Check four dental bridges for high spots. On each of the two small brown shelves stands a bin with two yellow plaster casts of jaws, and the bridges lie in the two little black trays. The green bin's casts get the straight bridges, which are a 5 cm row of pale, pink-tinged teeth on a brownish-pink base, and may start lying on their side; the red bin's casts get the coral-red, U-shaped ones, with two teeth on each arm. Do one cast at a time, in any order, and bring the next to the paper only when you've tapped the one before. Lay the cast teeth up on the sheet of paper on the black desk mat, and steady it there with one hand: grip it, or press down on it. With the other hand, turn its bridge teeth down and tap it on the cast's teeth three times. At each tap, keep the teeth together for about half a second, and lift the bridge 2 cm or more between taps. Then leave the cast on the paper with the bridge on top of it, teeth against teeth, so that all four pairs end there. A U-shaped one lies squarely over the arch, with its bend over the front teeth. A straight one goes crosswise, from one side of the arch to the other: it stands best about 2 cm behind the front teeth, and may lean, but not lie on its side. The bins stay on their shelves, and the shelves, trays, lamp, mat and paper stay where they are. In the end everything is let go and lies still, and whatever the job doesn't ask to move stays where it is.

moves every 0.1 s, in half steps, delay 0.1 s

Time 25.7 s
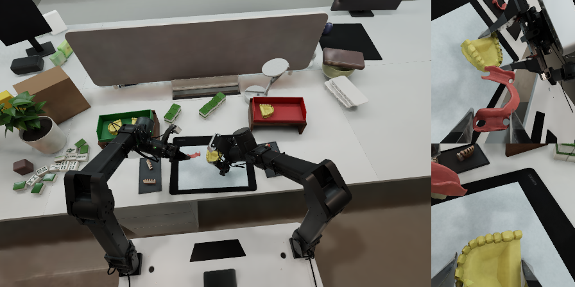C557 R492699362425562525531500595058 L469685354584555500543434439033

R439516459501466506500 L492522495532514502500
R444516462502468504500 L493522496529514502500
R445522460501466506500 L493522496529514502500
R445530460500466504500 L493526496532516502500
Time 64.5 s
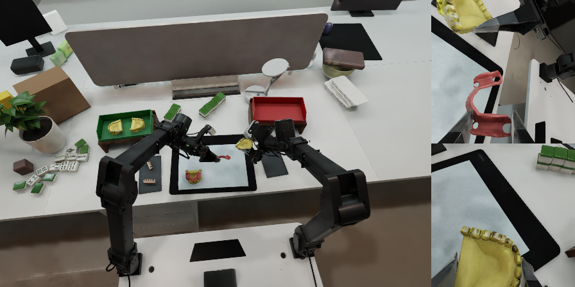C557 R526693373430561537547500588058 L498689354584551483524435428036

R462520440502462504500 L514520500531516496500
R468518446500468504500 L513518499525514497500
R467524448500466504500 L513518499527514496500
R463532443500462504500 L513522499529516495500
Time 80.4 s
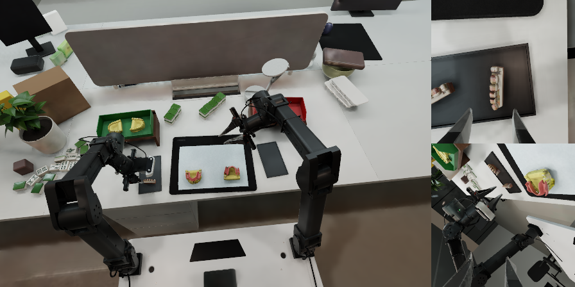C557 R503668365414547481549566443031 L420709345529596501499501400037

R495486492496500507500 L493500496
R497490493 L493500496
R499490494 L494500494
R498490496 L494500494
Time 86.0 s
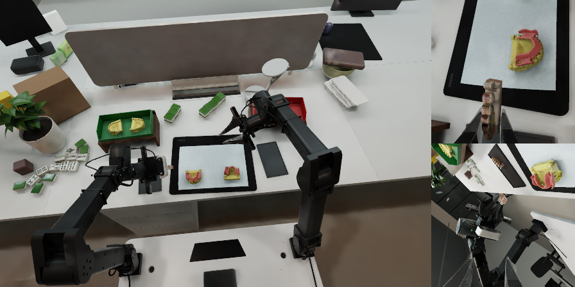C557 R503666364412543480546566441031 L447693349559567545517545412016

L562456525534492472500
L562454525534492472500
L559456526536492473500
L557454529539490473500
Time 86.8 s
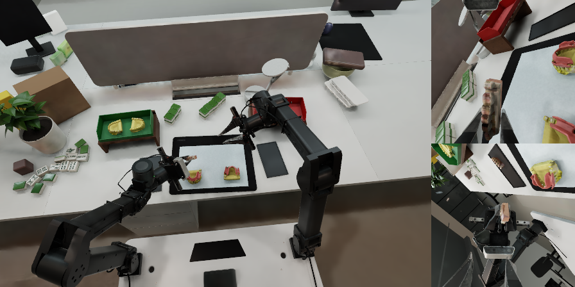C557 R503666364412543480546566441031 L471684354571524567539566435016

R480510494 L528470520522492483500
R477510495 L529474518522492483500
R482508498 L520472517519492486500
R486508500 L515472514518492487500
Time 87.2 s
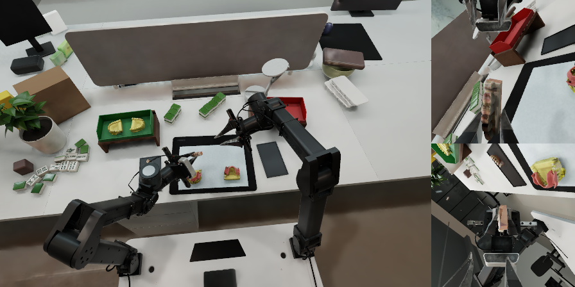C557 R499667362412543479546566441031 L476682357571510570546568443016

R487508501 L512476515514494490500
R489508502 L510480514514494490500
R490508501504500498500 L510480514513494491500
R492510502 L510478514513494491500
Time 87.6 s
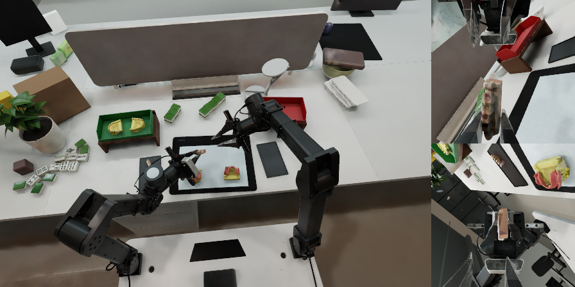C557 R497668362412542479546566441031 L479681358570503571550569448016

R492510502 L507478514514494490500
R495508504 L502482511510494492500
R500506504 L498482506506494494500
R501504506 L497484505505494496500
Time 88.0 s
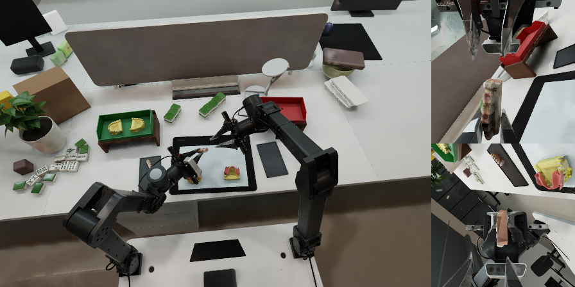C557 R495669362412542479546567441031 L481680359570498572552570451016

R502504504 L497486505505496496500
R502504504 L497486505505496496500
R500504504 L497488505504496498500
R500506504 L497488505
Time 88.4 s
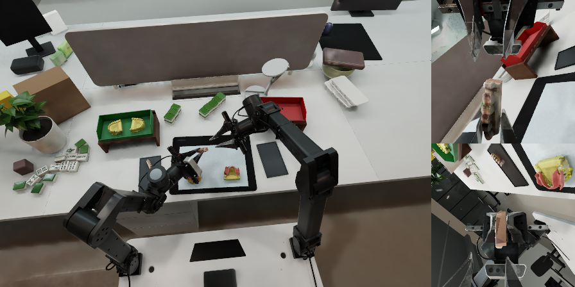C557 R495669362412542479546567441031 L481679359569497572553570452016

R501506506 L497490505
R502506504 L497488505504496498500
R502506504 L497488505504496498500
R501506506 L497488505504496498500
R501504506 L497488505504496498500
R501504506 L497488505504496498500
R501504506 L497488505504496498500
R501504506 L498490503
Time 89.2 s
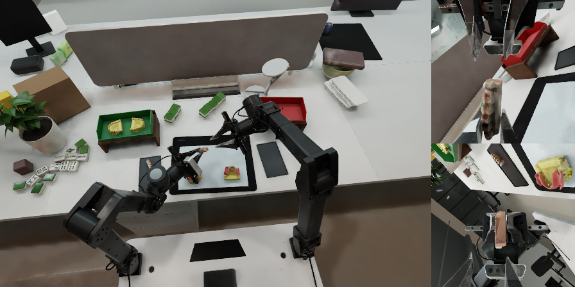C557 R495669362412542479546567441031 L481679360569497572553570452016

R501504506 L499492502
R501504503 L499494502
R502504501 L499494502
L500496500
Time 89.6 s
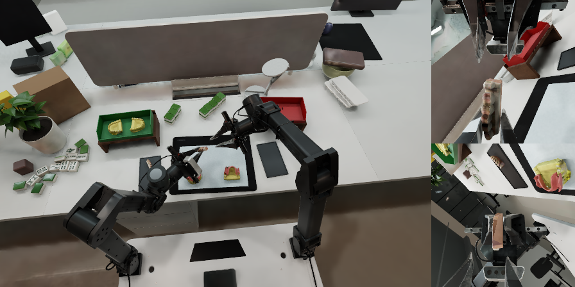C557 R495669362412543480546567442031 L481679360568496573554570453016

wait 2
R486512496499500502500
R471522493500502504500
R460522491501502506500
R458516495501502506500
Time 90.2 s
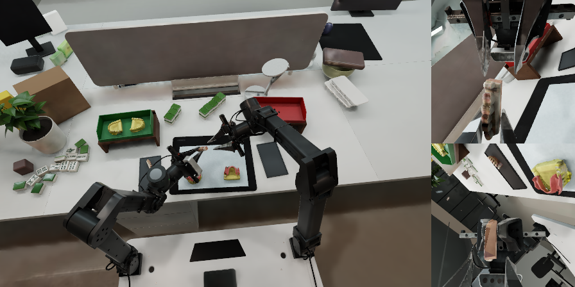C557 R492673361412542479546566441031 L481678360568496573554570453016

R468510498
R477508499
R487504501502502501495
R496502502500502500495
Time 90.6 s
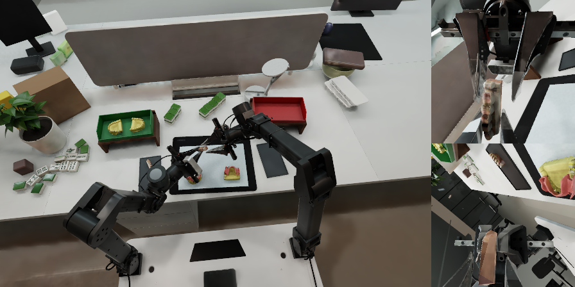C557 R486675359411541480544568441030 L481678360568496573554570454016

R501500503500502500492
R501500503500502500492
R499498502500500500492
R501498503502500501492
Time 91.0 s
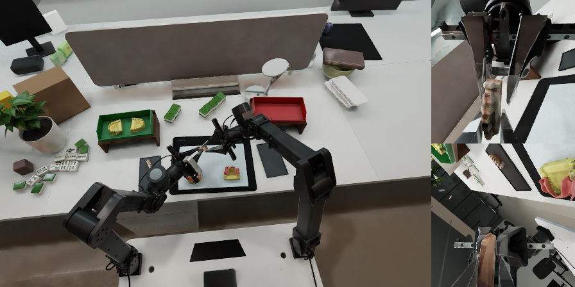C557 R486675359411541480544568441018 L481678360568496573554570454016

R501498503502500501492
R499498502500500500493
R500500500500500500494
R500500500500500500495
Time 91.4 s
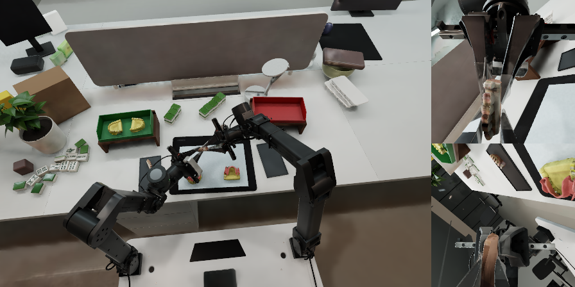C557 R486675360411541480544568441014 L481678360568496573554570453016

R500500500500500500495
R502500501500500500506 L499500502500500500519
L499500502500500500519
L500500500500500500511
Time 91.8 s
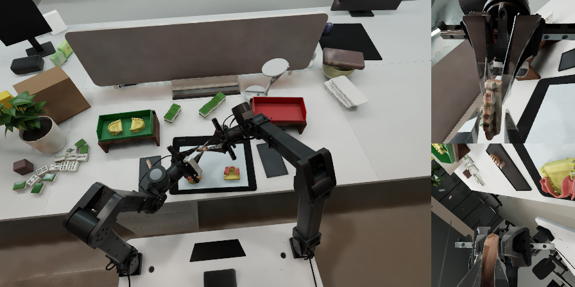C557 R486675359411541480544568441013 L481678360568495573554570453028

hold
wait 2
L474502488
L447504476
R511498505506498502500 L432502480497496498500
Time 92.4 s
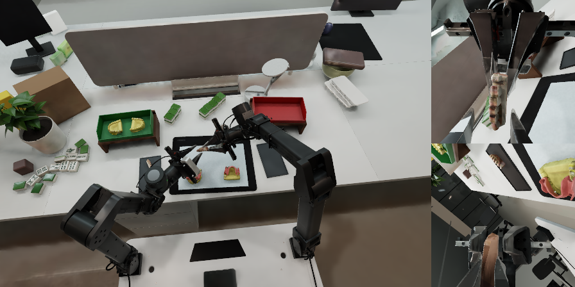C557 R486675360411541480544568441013 L477678359567495574555570454033

R522496510511496502500 L432500492493494496500
R525496509511494502500 L442502498492494495500
R522498507519488503500 L443508504484488492500
R521500504527484503500 L437510510479480489500
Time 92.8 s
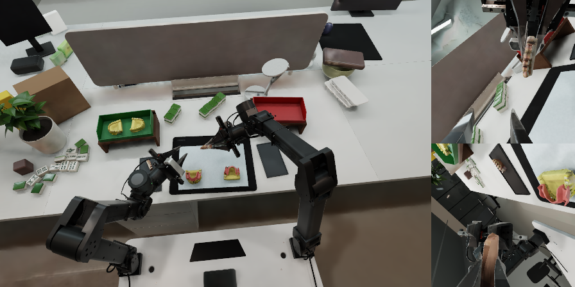C557 R490674362411542481545572447013 L464676358562495578560567456033

R516500501521486504500 L449510510480482490500
R517500504524486503500 L446514513479480489540
R520502506527484503500 L436512518478478486540
R518502505522486502500 L447512516481480488529
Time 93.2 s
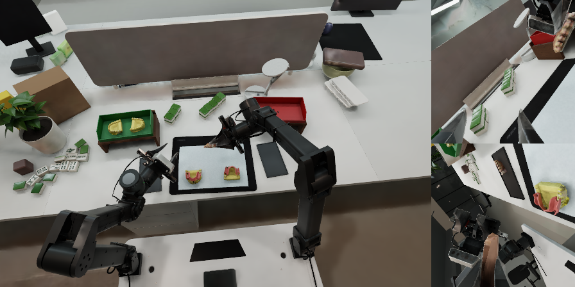C557 R494674363412544481548580464013 L453676360551499586571557458057

R518506505523486501500 L448510519481480488510
R522506507528484501500 L438508522478478486500
R517506506523488501500 L448508519480480490500
R519506507525486502500 L449512520480480490500
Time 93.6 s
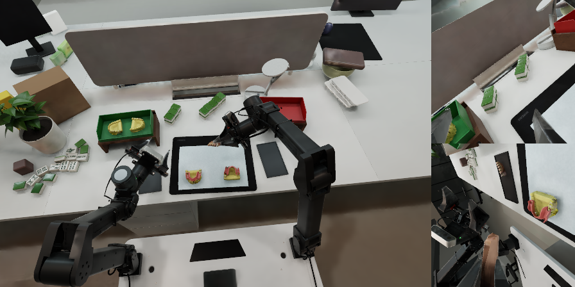C557 R497674365413546481550585482013 L442676363538504592580547464076

R521506508529484502500 L439512525478478486500
R519508507523488501500 L448510522483480489500
R517508506523488501500 L448510522481480488500
R521508508528484501500 L441510526478476486500
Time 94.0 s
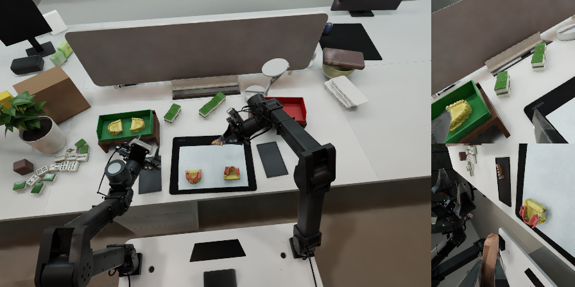C557 R501674367414548481549587500014 L432676368526512596588538471076

R519506507523488501500 L449510520483480489500
R520508506523486501500 L450516523481480488500
R520508506528484501500 L441516529478478486500
R517508506522488500500 L450512523481480488500
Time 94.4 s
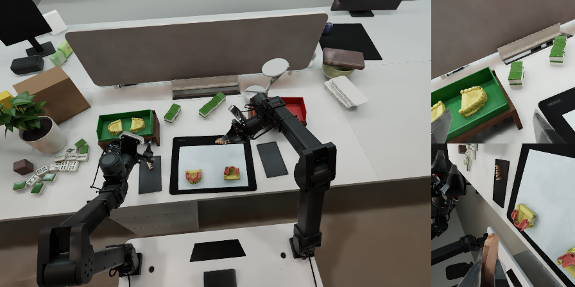C557 R505675369416551482547586522014 L420676373511521597595528483076

R517506506523486501500 L451516521480480487500
R521508508528484501500 L441516529478476486500
R517508506523488501500 L448514522483480489500
R519508507523488501500 L450518523481480488500
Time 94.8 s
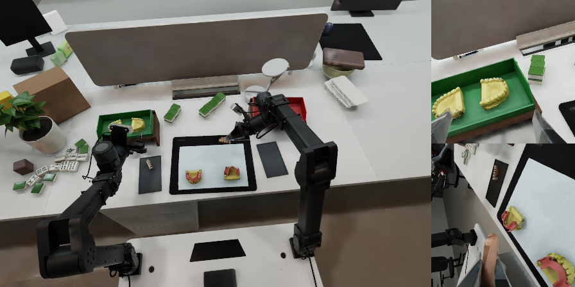C557 R508675370417553484544582537014 L411677378501529596598520493076

R521508508528484501500 L443518530479476484500
R517506506522488502500 L453516522481480488500
R517508506523486501500 L451522521480478487500
R519510507526484500500 L446522529479476484500
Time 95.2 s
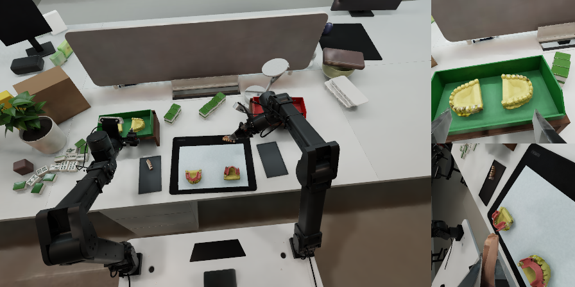C557 R511676372417554486540575553014 L402678383491539592599512505076

R517510506522488500500 L453520522483480489500
R516508505519488500500 L460524517483482489500
R512508503518488502500 L465524521483484489500
R514508504518490502500 L465524518485484490500
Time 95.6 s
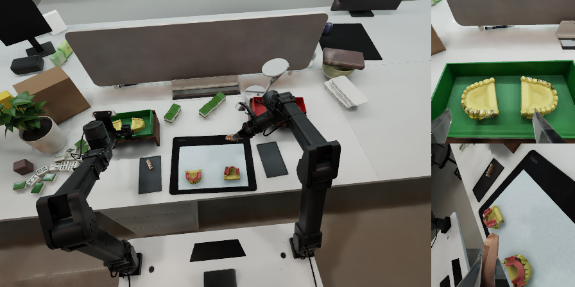C557 R515677374418556488533565569014 L392681389482549585598506518076

R512508503514492500500 L473522513488486492500
R507506500509494501500 L481516507492490495500
R507506500509494501500 L487516506492492495500
R509506501509494501500 L488518507492494495500
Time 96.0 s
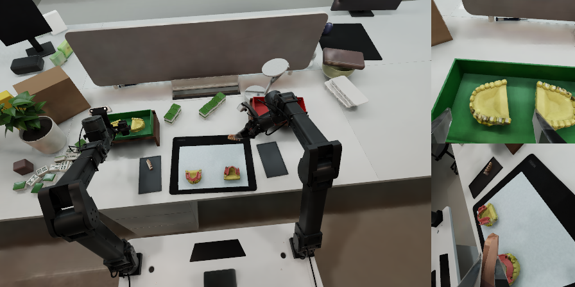C557 R516677374418556489530559575014 L389683391478553582597503524076

R508506503512494500500 L490520505492494495500
R508506503510494499500 L490518505493494496500
R509506501510494499500 L490516505493494496500
R509506501509494501500 L490518505492494497500
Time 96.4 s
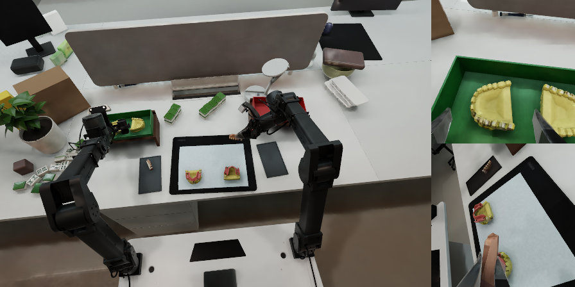C557 R518678375418557490527553580014 L387685393476556579596501528076

R506504499506496502500 L492516502494494498500
R502504497 L496512500
L498506499
L501506498
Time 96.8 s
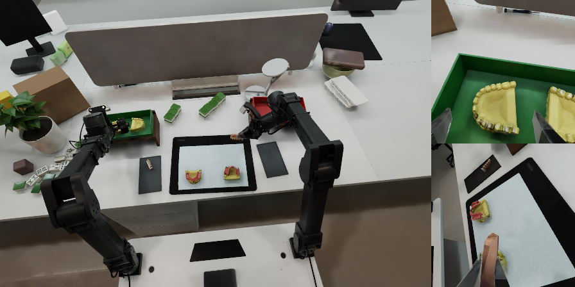C557 R519678375418557491525550583014 L386686394474558577595501531076

L501506498
L501506498
L501506498
L501506498
L501506498
L501506498
L501506498
L501506498
L500506500
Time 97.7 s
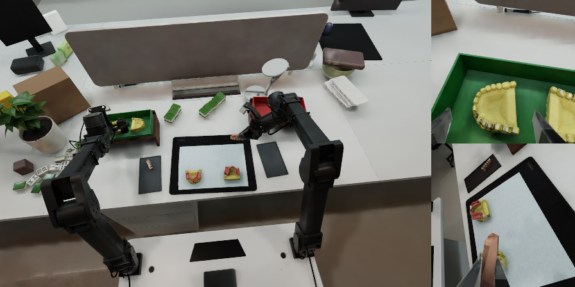C557 R519679375419557490525550583014 L386686394474558577595501531076

L500502500
hold
hold
hold
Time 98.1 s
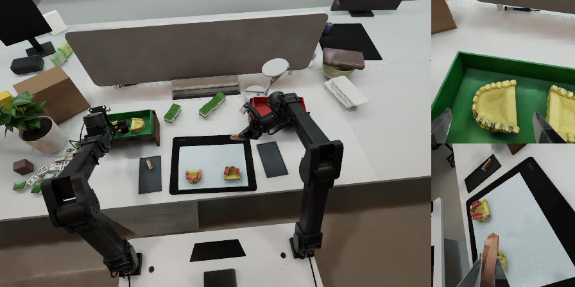C557 R519679375418557490525550583014 L386687393475559577595501531076

L497518508
L495534516
L492546523
L491544525501498498500
L492532521
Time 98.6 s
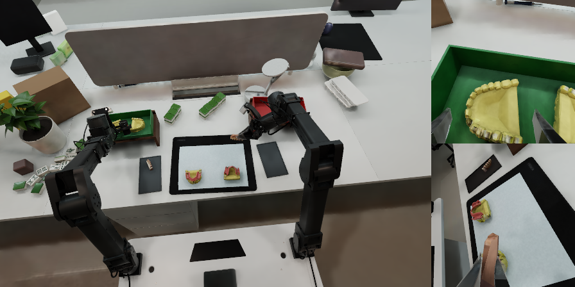C557 R519679375418557490525550583014 L385694396475560576595501531076

L492520516
L494506510504500500495
L497500505504500500495
L498496503502500501490
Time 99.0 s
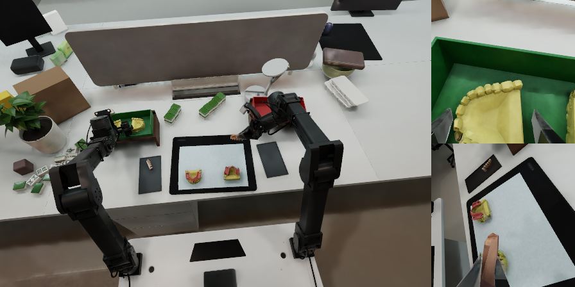C557 R519679375418557490525550583014 L384698399475560576595501531074

L497500501500500500490
L498500499500500500490
L498502499500500500490
L498502499500500500490
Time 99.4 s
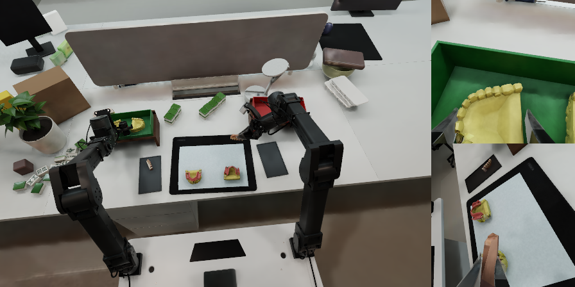C557 R519679375418557490525550583014 L384698399474559576595501531058

L498502499500500500490
L498502499500500500495
L498502499500500500495
L508476495500500500495
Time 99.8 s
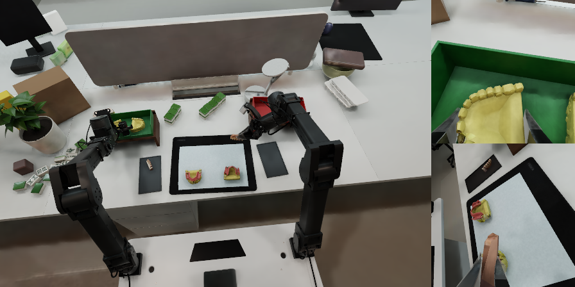C557 R519679375418557490525550583014 L384698399474559576595501531058

L515452491500500500505
L536438485500506500500
L554434489504514500500
L551450490503514499500
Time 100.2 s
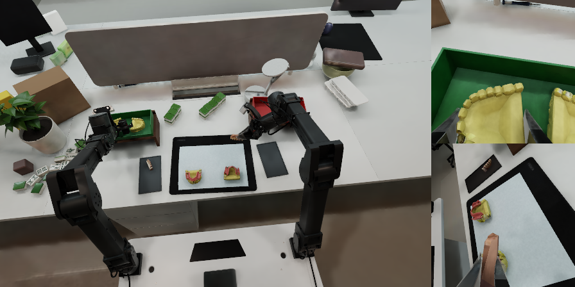C557 R519679375418557490525550583014 L388691397476560576596501530058

L560466488500522500500
L569474485500528500500
L565476487500528500500
L569478489502530501500
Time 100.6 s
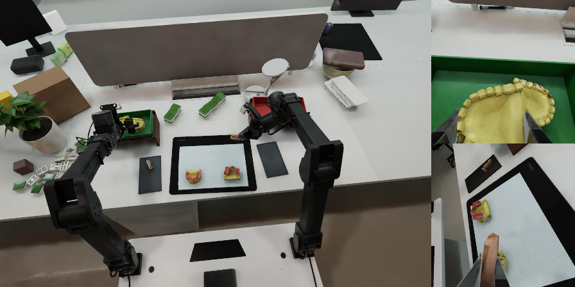C557 R519679375418557490525550583014 L399685395486560579599500517058

L574484488502532501500
L569486489502530501500
L571488489502530501500
L575488486502532501500
